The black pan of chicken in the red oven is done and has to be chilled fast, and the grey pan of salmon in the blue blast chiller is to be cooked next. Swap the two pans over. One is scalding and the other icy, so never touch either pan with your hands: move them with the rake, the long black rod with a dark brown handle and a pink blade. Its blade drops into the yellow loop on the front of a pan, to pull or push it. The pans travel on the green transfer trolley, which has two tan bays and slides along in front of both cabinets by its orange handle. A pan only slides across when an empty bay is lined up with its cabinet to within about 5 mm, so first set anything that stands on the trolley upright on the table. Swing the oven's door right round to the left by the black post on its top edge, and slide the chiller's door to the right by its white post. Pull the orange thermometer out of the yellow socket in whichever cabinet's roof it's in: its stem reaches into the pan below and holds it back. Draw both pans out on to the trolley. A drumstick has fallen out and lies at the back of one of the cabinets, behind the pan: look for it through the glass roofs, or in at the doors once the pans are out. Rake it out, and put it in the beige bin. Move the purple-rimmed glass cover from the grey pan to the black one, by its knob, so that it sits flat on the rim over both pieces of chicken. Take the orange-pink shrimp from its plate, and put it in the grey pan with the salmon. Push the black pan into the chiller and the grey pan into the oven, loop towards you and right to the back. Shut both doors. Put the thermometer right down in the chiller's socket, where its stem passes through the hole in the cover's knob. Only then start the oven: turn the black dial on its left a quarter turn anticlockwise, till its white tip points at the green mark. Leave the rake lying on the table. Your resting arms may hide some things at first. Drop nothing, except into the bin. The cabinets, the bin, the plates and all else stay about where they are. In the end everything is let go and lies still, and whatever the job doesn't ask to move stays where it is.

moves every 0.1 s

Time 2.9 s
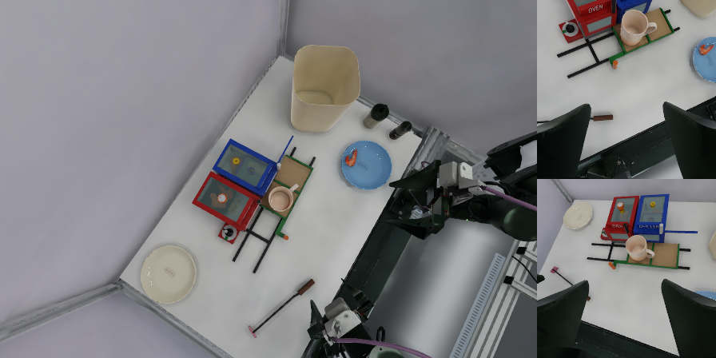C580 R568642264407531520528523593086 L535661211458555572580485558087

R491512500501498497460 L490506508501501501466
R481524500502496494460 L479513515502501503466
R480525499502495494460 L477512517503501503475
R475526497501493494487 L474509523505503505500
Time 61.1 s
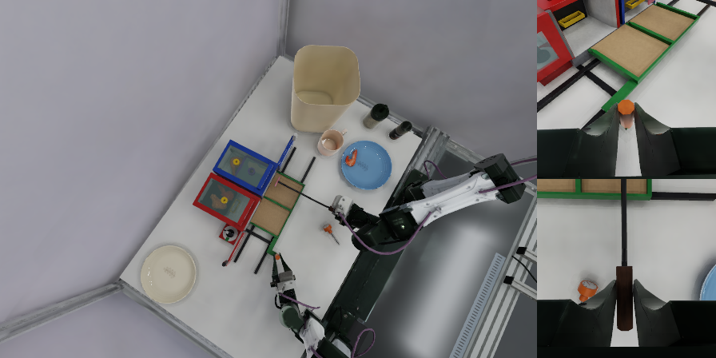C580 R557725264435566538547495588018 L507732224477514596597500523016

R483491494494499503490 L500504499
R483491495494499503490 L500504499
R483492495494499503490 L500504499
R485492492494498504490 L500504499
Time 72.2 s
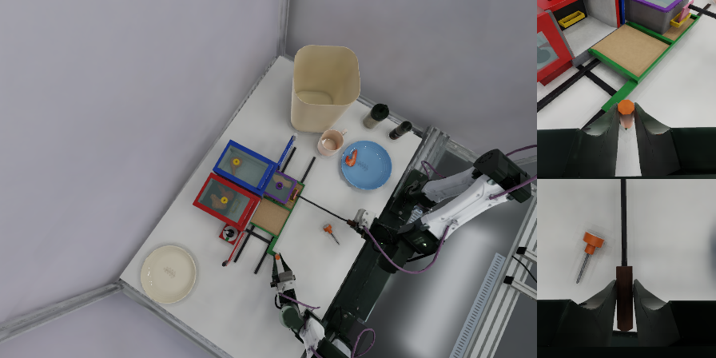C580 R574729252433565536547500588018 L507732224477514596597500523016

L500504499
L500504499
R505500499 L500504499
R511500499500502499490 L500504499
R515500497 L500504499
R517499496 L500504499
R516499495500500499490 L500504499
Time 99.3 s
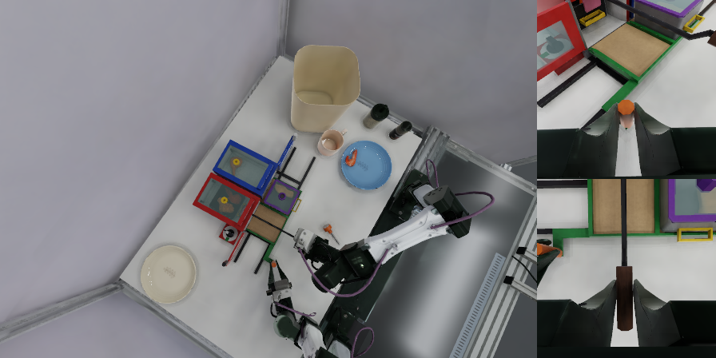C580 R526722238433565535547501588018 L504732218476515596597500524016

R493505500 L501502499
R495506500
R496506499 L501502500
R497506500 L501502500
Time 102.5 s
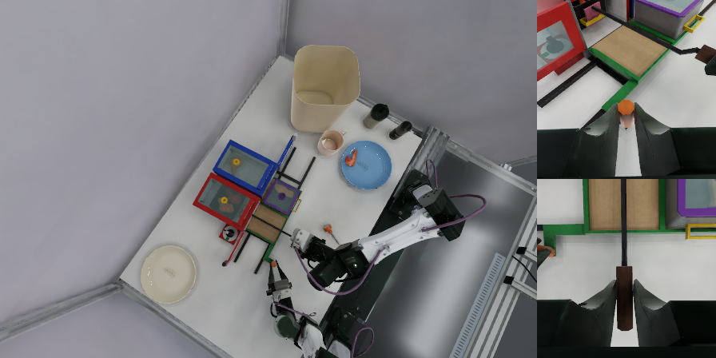C580 R526728237435567535547500588018 L504732218476515596597500524016

R507498496
R506498497 L501502500
R506498497 L501502500
R506498497
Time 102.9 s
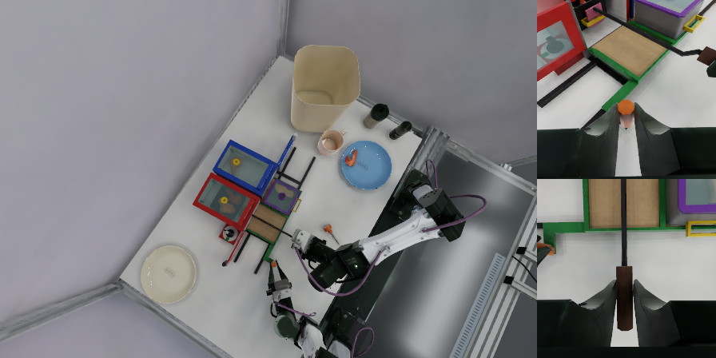C580 R526728237435567536548499588018 L504732218476515596597500524016

R504498498 L501502500
R502497500
R500497501 L501502500
R498497502 L501502500
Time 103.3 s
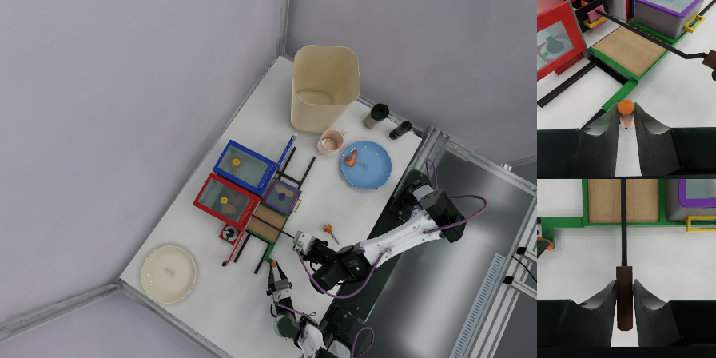C580 R528729236436567536547498588018 L504732218476515596597500524016

R498497501
R498497501 L501502500
R498497501
R498497501 L501502500
R498497501 L501502500
R498497500 L501502500
R498497500 L501502500
R504500498499501503490 L501502500
R510503495497501504490
R518505491497501504490 L501502500
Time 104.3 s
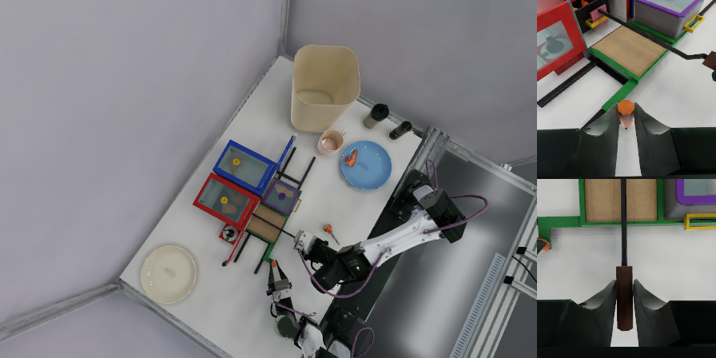C580 R529730236435567537548498588018 L504732218476515596597500524016

R524504488497501504490
R528500485498501503490 L501502500
R529499485
R529498486
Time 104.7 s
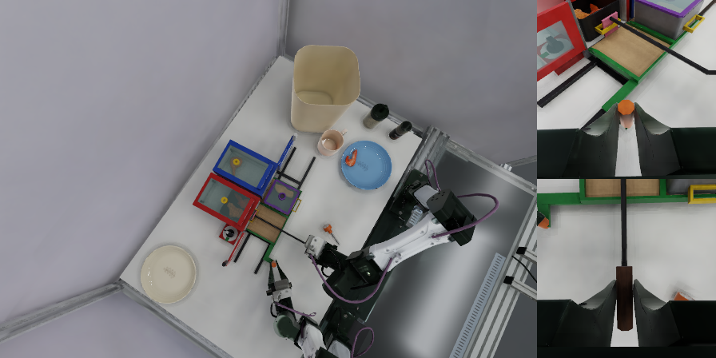C580 R536731232434565536548500588018 L504732218476515596597500524016

R531498488 L501502500
R532498489 L501502500
R533499489
R533500490 L501502500
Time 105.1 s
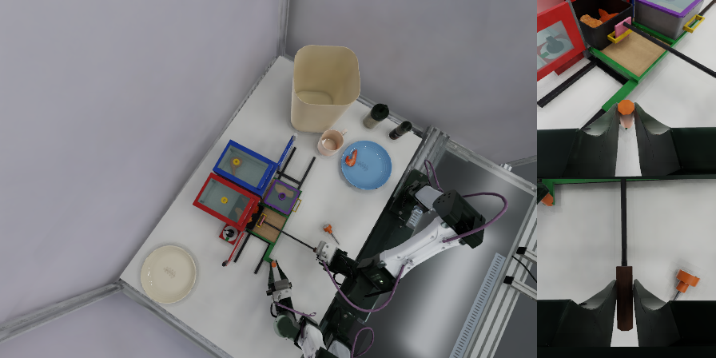C580 R544730227432565535548502588018 L504732218476515596597500524016

R531500491501501498490 L501502500
R524500496501501497490 L501502500
R522500498501501497490 L501502500
R519498498 L501502500
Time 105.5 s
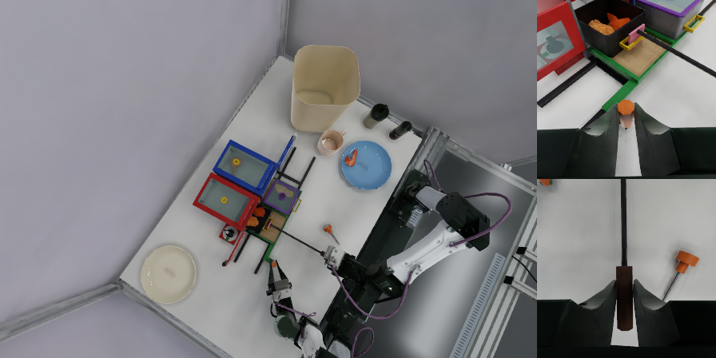C580 R550731224433565536549502587018 L504732218476515596597500524016

R519497497 L501502500
R516497497 L501502500
R514496497 L501502500
R512495497 L501502500
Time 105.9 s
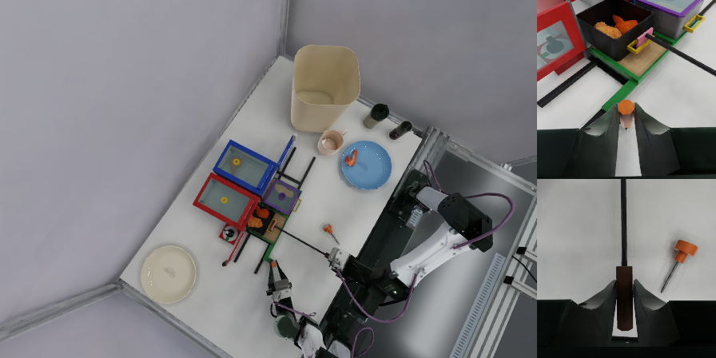C580 R554731223434566536549501587018 L504732218476515596597500524016

R511495496501499500490 L501502500
R511494494 L501502500
R510493493500498500490 L501502500
R508494495
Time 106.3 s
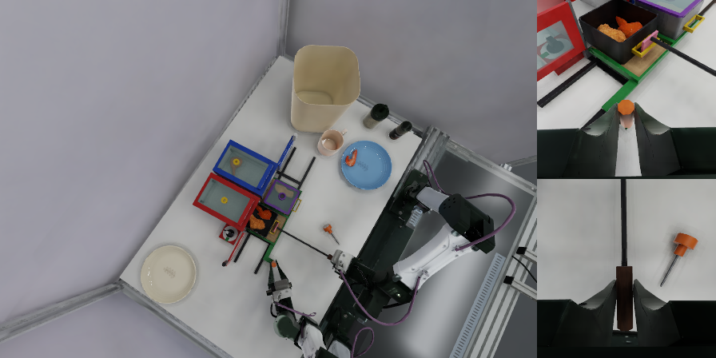C580 R556731221433565536548501588018 L504732218476515596597500524016

R506494497
R504494498
R504494499 L501502500
R504494499 L501502500
R504494499 L501502500
R503495499
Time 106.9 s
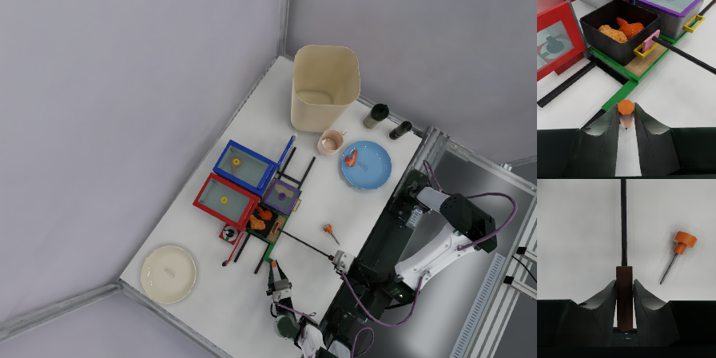C580 R557730221433565535548501588018 L504732218476515596597500524016

R502497499 L501502500
hold
hold
L501502500
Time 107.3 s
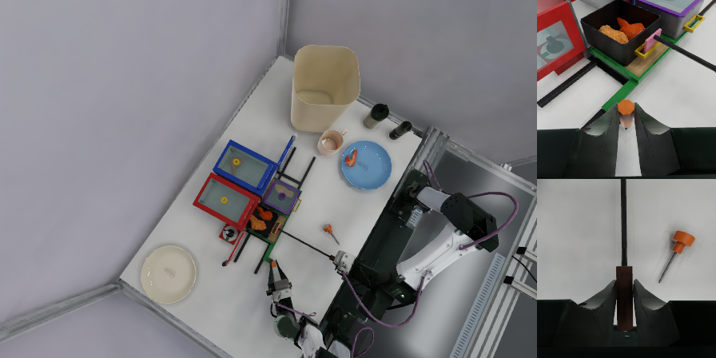C580 R557729221433565535547501588018 L504732218476515596597500524016

L501502500
L501502500
R505500498 L501502500
R510500497500502500490 L501502500
R514500496
R516500495 L501502500
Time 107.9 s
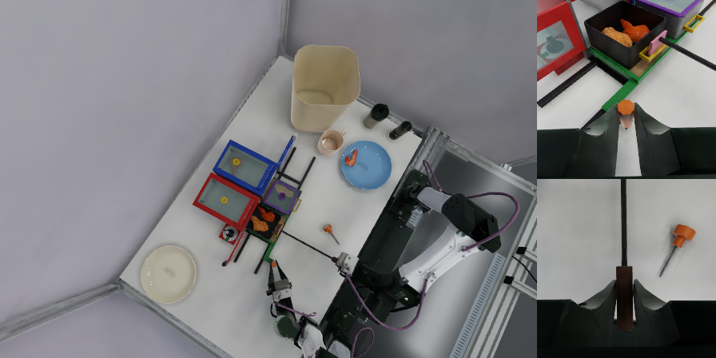C580 R560729219433566535548502588018 L504732218476515596597500524016

R515501495501500500490 L501502500
R513501495
R509501498 L501502500
R505501502502500499490
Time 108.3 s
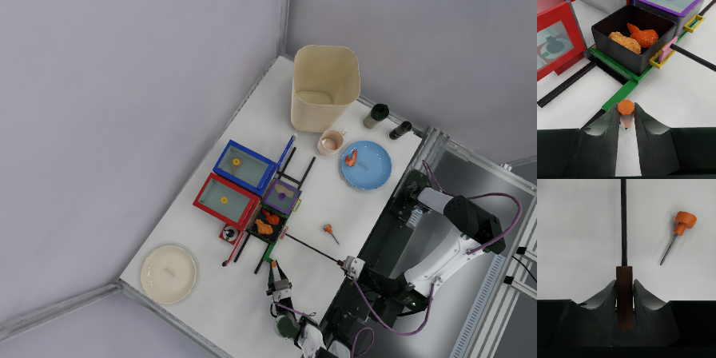C580 R564728217433566534547502588018 L504732218476515596597500524016

R501495506
R499489509503501498490 L501502500
R497482506501501499490 L501502500
R496478504500501500490
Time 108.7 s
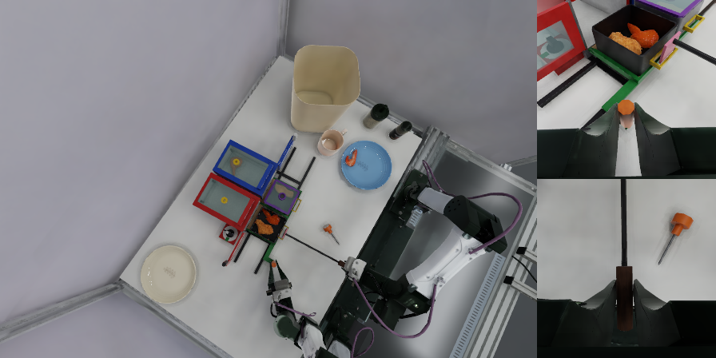C580 R564726217433566535547501588018 L504732218476515596597500524016

R497484503 L501502500
R499492505
R500499506 L501502500
R500502507
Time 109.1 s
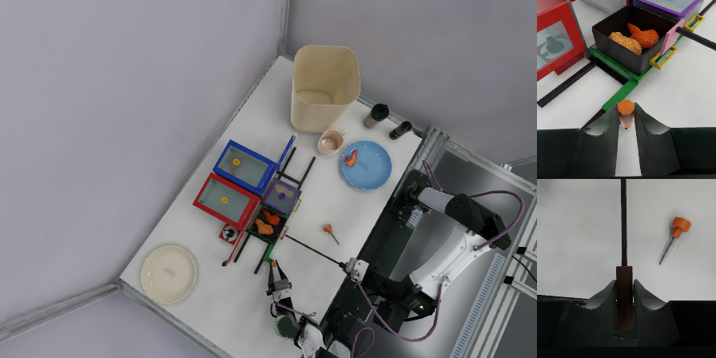C580 R563722216432566534547503588018 L504732218476515596597500524016

R499502506 L501502500
R499502505
R499502504 L501502500
R499502504 L501502500
R499502504 L501502500
R499502503
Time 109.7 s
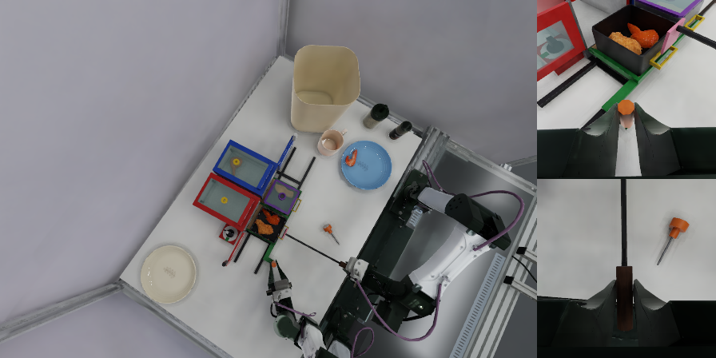C580 R563722217433566534547502588018 L504732218476515596597500524016

R499502502 L501502500
R500502501 L501502500
hold
L501502500
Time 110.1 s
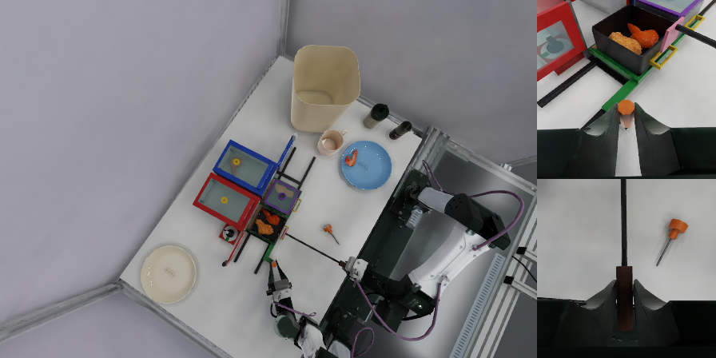C580 R563722217433566535547502588018 L504732218476515596597500524016

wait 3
L501502500
L501502500
R514497504500494500490 L501502500499501500529
R528493507500489500490 L501502500499501500529
R528492506500489500490 L502499501501501499523
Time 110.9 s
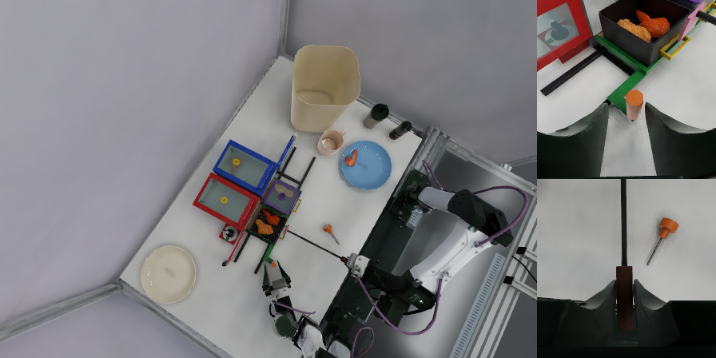C580 R565723221434566535546498589018 L502735216472520594596500529043

R527488508497484502490 L507490506504505501500
R524492511496479503490 L508487508506506502500
R520500512498482502490 L508487508505506502500
R514499513497479502490 L509475499505505502500
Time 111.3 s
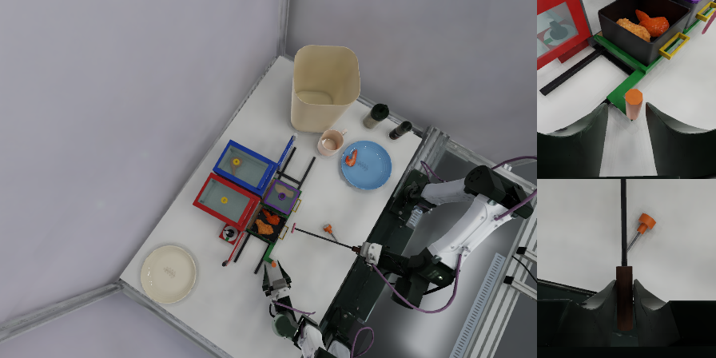C580 R575720230428565525531498595018 L503735216473519594596500528044

R507500510495476503490 L510465489504504501500
R506506509497480501490 L508468488503503501500
R503503512496479501490 L509469496497501498506
R497499509495478503490 L515481508489501491506
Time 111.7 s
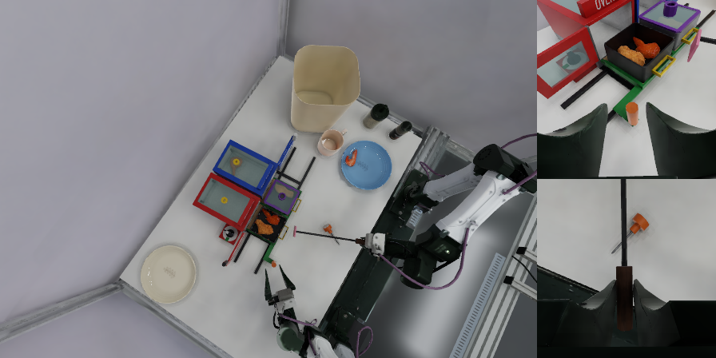C580 R578721237424564511514499599018 L504722214474513596597504526048

R499504510496479502490 L514487511487500489505
R498502511496478502490 L507485523485498492500
R495498505496477503490 L502500527481495490500
R494501508496476503490 L501509533478493488500
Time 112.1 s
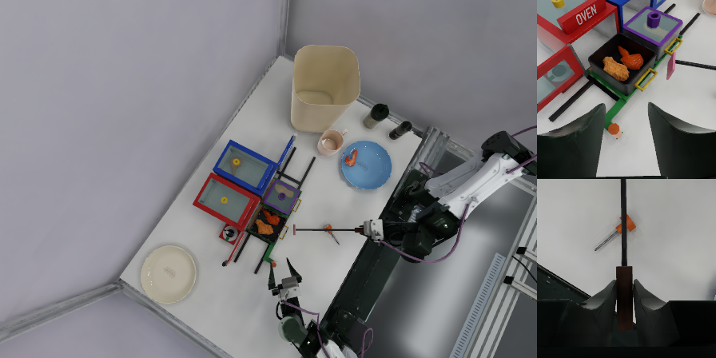C580 R578723247423564500499499600018 L509715223479524595598501521050

R494502509496474503490 L501504537478493491500
R492500508496473503490 L497499536479491493500
R490499506496472504490 L495496535479490494500
R488498504496470504490 L496495534480490495500
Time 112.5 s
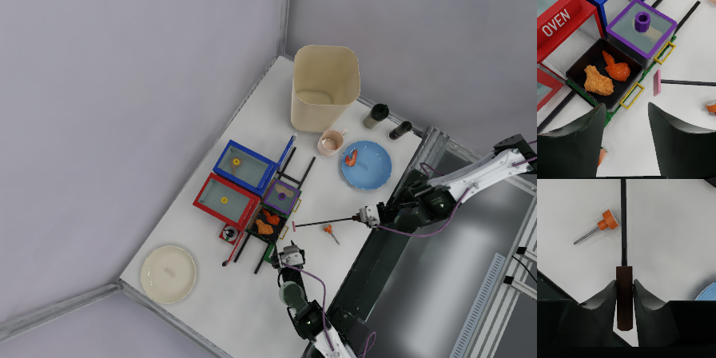C580 R577725256424565490487500599018 L512714235482540590598499521050

R487498503496469505490 L497493534480491495500
R486497502495468505490 L498493533480491495500
R484496501495467506490 L499492534480492495500
R481495500495466507490 L501491534480492495500
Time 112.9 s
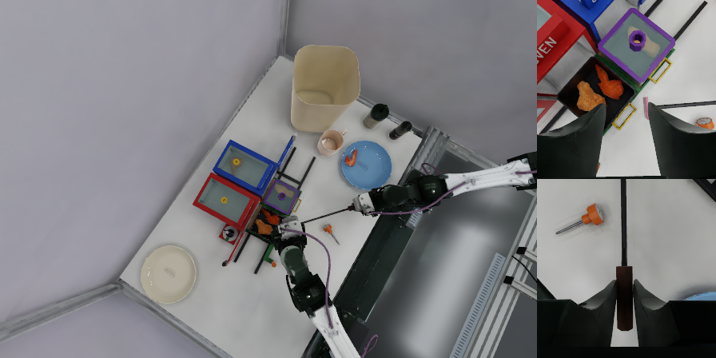C580 R575728266429567477469501595018 L513711251481558580597499524050

R480496499495466508490 L502492532480493495500
R475492500494465510490 L502496532481493495500
R469485502494464513490 L502500532481493495500
R467480500494467514490 L502502525483494496500
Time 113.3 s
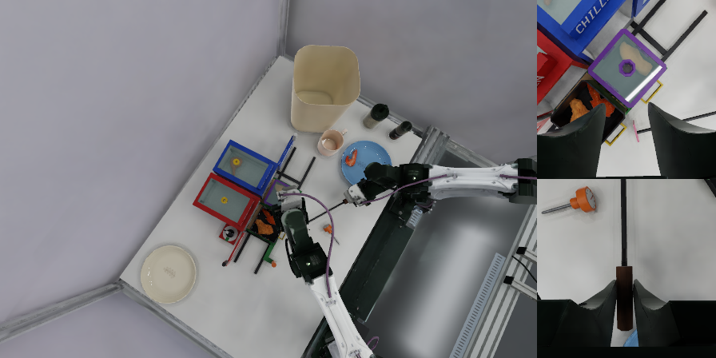C580 R571732273438568461450504587018 L514710266482570569596499526050

R464482502494465514490 L499510516487494497500
R465486504494463512490 L497517507491495499500
R464495507493463511490 L496512500495496500500
R466502506493465510490 L495504501497497501500
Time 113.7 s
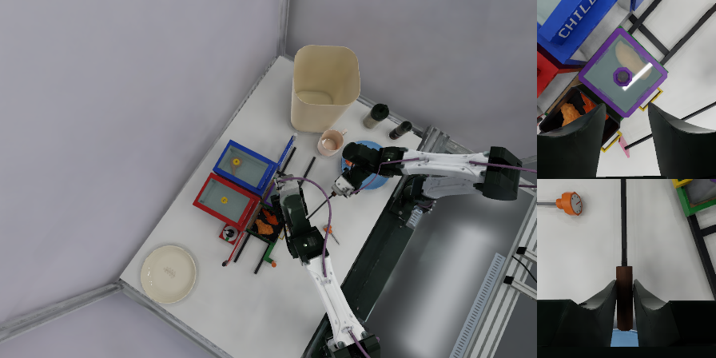C580 R560732280448566446430502571018 L515715269483577562596498528050

R479501496492472510490 L496495501499497501500
R489505488491480509490 L497492501
R495507484491487508490 L497492502
R495509485491491507490 L496492502
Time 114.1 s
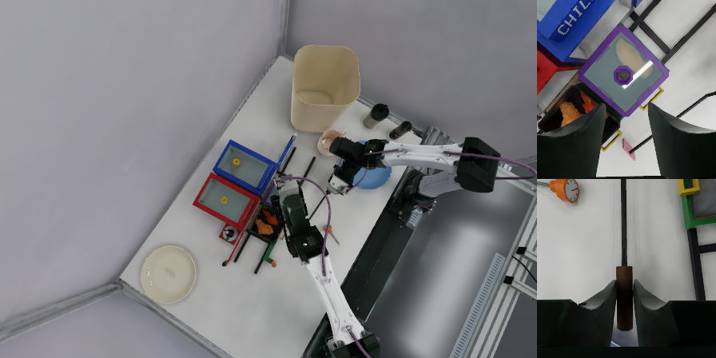C580 R557736281455565439419500559018 L515716268483577561596498529050

R495513486491494505490 L497492503
R496513486490495505490 L498495501
R495511487491496505490
R496509488492497504490
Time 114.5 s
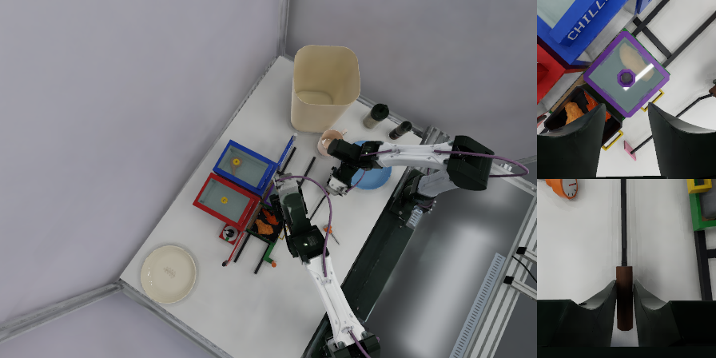C580 R557740280456563436417499556018 L514714269481576561595499531050

R497509489492497503490
R498509490493498502490
R498510490493498502490
R499510490493498502490
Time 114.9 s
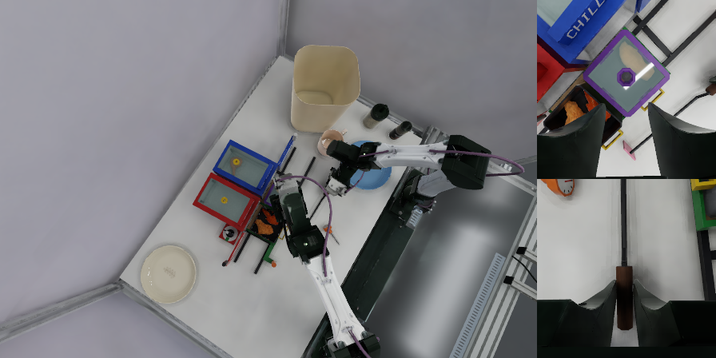C580 R556743280455562436417498556018 L514714269481577561595499531050

R499508490493498501490
R499505490493498501490
R499503490493498501490
R500502490493498501490
R500502490493498501490
R500502490493498501490
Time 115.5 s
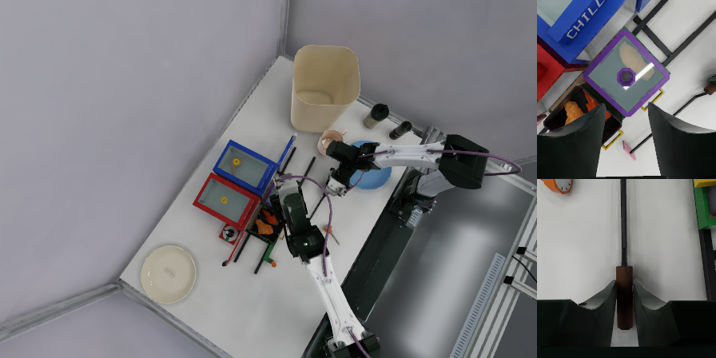C580 R556744280455562436417498556018 L514714269481577561595499531050

R500502490493498501490
R500502491494498501490
R502502492496498500490
R503502495497499499490
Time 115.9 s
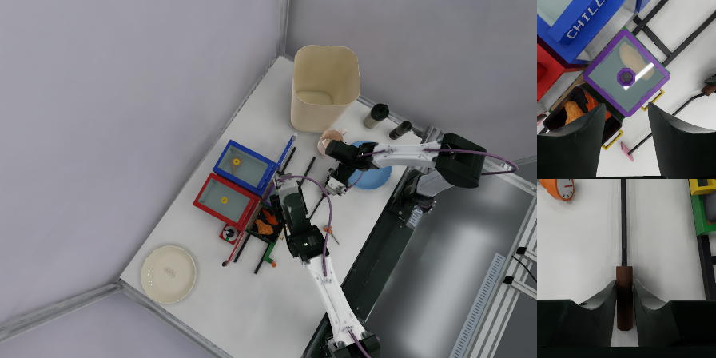C580 R555744279454558433417498555018 L514714269481577561595499531050

R504503496
R504503497
R504503497
R504503498
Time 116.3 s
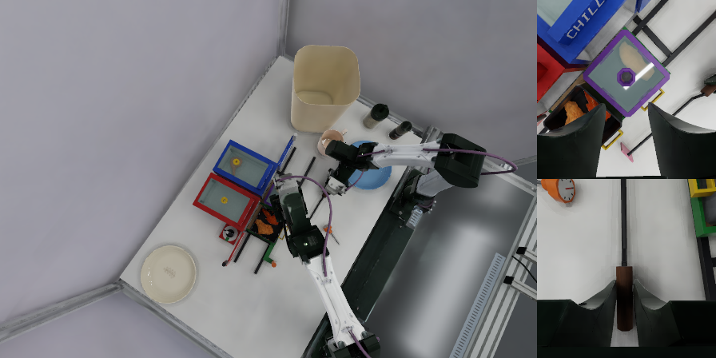C580 R555744279454557432417498555018 L514714269481577561595499531050

R504503498
R504503498
R504503498
R504503498
R504503498
R504503499
R504503499500500497527 L498510507
R504503498500500497527 L496520513501501500500
R504502499500500497525 L494528518
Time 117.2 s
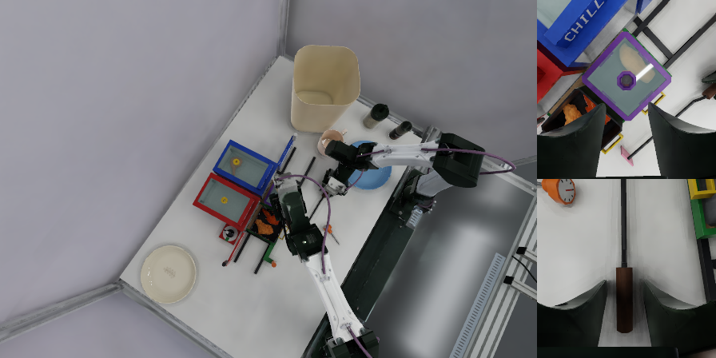C580 R554744278454556431416499555041 L513715270481577561595499531050

R504502500 L494530520
R507488505502500497500 L494524519
R511474510502500497500 L495517518
R516465519504502496500 L496506515503501501500
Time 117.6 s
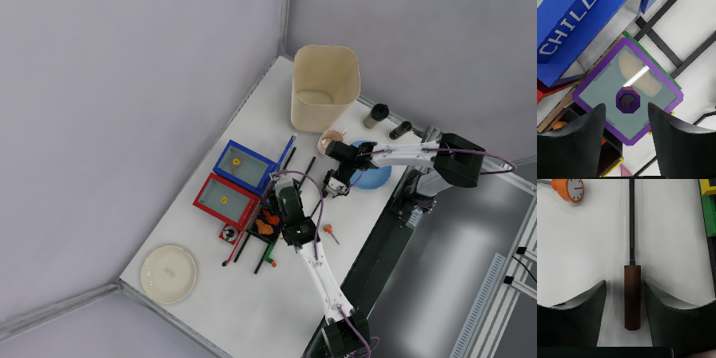C580 R558743278458558430416505554043 L512726274481578560595499531050

R517457528506504498500 L497500511503501501500
R514455534508505501500 L499500506
R516462538510506500500 L500500504
R520471539512507498500 L500500503
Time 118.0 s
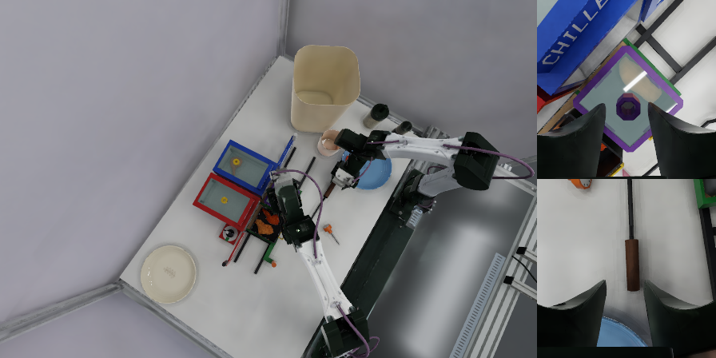C580 R563736285458562434419507558043 L511726276481577561595499531050

R521478538513508497500 L500500503
R523479541514508496500 L500500503
R522478543516508496500 L501500502
R519478543516508497500
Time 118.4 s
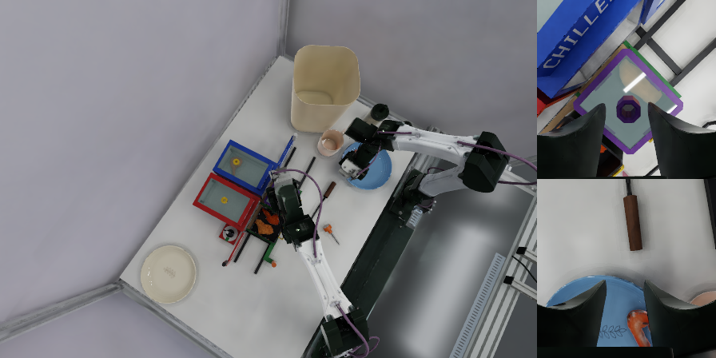C580 R573734296460573445426510567043 L511726276481576562595499531050

R520478545516509497500
R522478545516509496500
R521478545516508497500
R519481542516507497500
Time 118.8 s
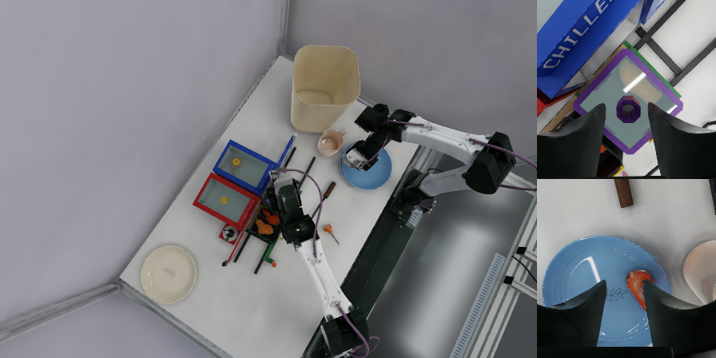C580 R581732306462581456433509574043 L511726276481576562595499531050

R516484537515506498500
R513486533514505499500
R509486530513504500500
R505485527512504502500
